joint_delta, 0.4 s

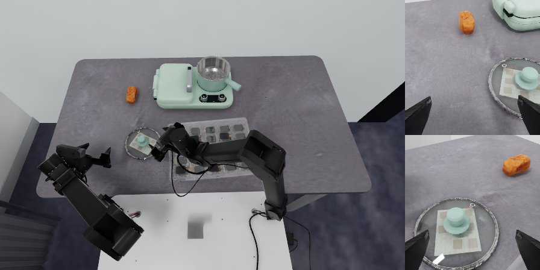R joints 60 111 59 28 5 0, 286 146 108, 53 74 -41, 82 -58 2, 88. L joints 52 43 21 -24 53 42, 230 367 135, 86 -19 -47, -22 -98 -1, 88. Camera -145 -11 916, 48 -3 -88, -3 -100 2

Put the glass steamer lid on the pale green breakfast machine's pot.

R502538553478476497500
